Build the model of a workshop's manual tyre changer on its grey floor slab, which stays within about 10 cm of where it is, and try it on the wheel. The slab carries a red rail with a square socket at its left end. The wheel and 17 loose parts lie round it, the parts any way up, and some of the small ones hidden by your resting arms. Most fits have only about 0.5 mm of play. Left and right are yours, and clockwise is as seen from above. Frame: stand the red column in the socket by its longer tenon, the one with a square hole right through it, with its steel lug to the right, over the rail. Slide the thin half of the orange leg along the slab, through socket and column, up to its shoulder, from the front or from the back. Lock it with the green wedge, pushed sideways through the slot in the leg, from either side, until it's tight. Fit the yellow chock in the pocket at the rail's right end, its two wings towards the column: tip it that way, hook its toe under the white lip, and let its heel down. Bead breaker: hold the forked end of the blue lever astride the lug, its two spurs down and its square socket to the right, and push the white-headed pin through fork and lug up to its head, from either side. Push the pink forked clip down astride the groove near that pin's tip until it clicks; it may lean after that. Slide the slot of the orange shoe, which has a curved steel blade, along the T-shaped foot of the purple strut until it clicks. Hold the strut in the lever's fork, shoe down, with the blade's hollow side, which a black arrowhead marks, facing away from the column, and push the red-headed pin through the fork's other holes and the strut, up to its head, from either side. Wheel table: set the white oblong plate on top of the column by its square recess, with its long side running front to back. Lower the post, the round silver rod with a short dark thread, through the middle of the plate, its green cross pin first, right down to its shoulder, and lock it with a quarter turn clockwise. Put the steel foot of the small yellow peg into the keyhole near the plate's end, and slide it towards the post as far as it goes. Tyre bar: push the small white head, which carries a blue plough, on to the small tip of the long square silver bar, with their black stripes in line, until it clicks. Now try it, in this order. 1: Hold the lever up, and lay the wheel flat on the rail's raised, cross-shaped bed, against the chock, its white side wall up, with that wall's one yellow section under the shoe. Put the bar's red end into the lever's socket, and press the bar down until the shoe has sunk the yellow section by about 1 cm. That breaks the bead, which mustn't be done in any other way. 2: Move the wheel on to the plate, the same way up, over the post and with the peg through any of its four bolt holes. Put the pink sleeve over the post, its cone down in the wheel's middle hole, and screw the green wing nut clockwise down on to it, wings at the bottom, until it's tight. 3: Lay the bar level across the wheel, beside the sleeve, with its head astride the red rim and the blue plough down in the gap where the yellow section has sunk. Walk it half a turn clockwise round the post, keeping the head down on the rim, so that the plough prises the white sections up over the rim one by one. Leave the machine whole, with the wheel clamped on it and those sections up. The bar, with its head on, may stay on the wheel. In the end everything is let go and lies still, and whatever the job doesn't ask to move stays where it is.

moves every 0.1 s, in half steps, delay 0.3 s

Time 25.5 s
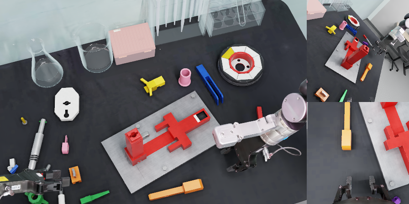C564 R547759335453587487474500597038e633675294 L453731317581552526558437448038e401662228

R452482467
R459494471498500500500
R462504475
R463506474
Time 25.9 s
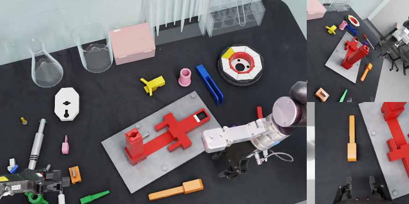C564 R539754329452587486475502597038e632675295 L453731317581552526558437448038e401662228

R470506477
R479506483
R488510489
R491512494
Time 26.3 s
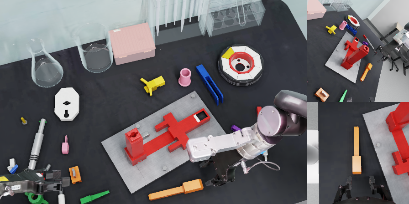C564 R532755325453587486476502597038e630677296 L453731317581552526558437448038e401662228

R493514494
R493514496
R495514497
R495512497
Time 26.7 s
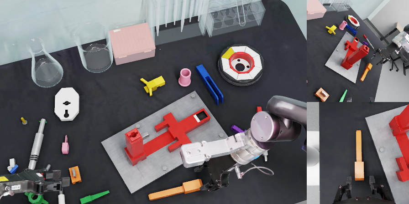C564 R530757323452587486475502597038e628678297 L453731317581552526558437448038e401662228

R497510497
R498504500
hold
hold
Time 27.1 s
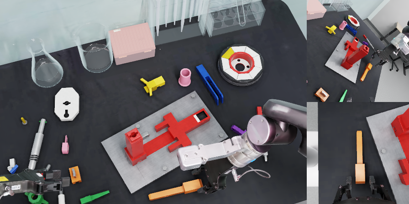C564 R529759323453587486475503597038e627679297 L453731317581552526558437448038e401662228

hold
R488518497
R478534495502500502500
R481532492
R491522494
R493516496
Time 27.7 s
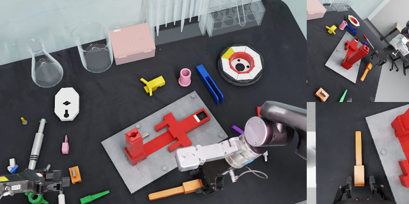C564 R526763323452587487475501597038e626681298 L453731317581552526558437448038e401662228

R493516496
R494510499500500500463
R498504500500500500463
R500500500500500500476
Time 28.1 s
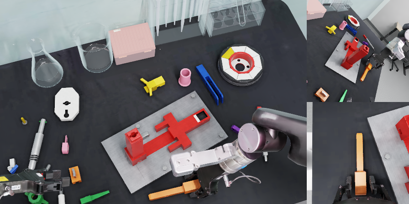C564 R524767322452586486475502597038e624683298 L453731317581552526558437448038e401662228

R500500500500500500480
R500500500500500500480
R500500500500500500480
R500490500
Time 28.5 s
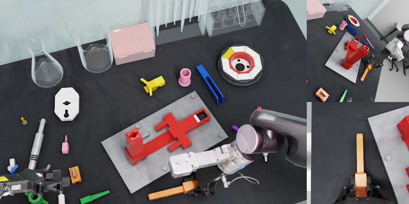C564 R524767322452586486475502597022e624684298 L453731317581552526558437448038e401662228

R500480500
R500448502
R499420504
R499442506
R499478506
hold
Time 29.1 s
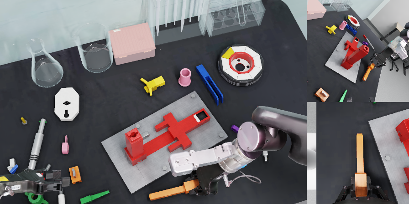C564 R524759321452587485475503597022e625682298 L453731317581552526558437448038e401662228

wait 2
R495490497511500498490
R491484496521500498490
R482488488539504500490
R478498487551510499490
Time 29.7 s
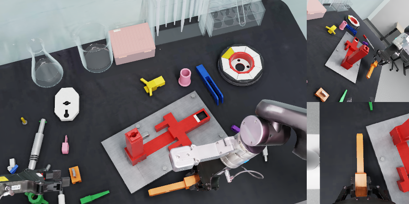C564 R524756322452587489476499597022e626680298 L453731317581552526558437448038e401662228

R474506470541522507490
R472510467531536517490
R479516467511546523490
R479516467498548528490
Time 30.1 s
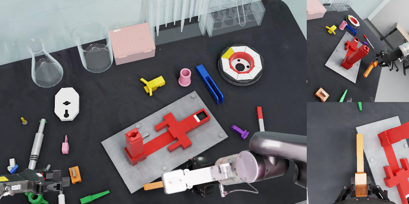C564 R520754323452585524487466593022e628685293 L453731317581552526558437448038e401662228

R482516478492550529490
R485516476486552528490
R486516481478552524490
R486516481475552521490e451572424
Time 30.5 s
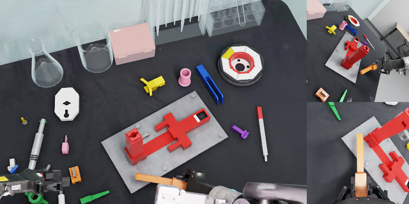C564 R516755320450575545521461589022e627700282 L453731317581552526558437448038e401662228

R485514486472552516490e434568428
R483514486468550514490
R480514489465550509490
R478518487460548504490
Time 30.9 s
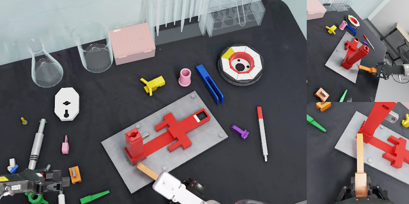C564 R514758317459575552563481576022e614718264 L453731317581552526558437448038e401662228

R472524488471532504490e401528458
R468530489481518502490e449508499
R486518499495508497490
R490502500
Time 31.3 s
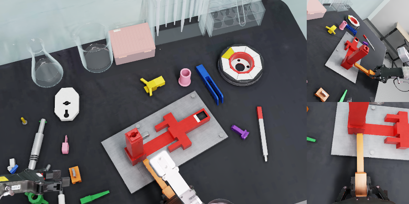C564 R509762314471585544584500555022e596728250 L453731317581552526558437448038e401662228

hold
hold
hold
hold
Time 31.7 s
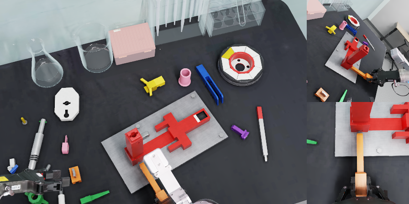C564 R508764314474587542585500552022e591729250 L453731317581552526558437448038e401662228

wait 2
R502502500
R502504498498500502490
R500504502
R499504506e513496525
R497502503e514496530
R501502506
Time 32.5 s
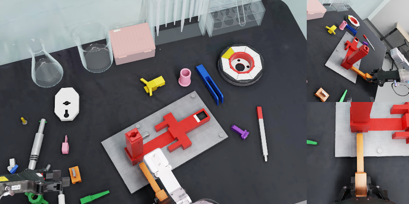C564 R508765314474587542586501552022e591728251 L453731317581552526558437448038e401662228

hold
R500500502
R498500502
R497500503e509496523
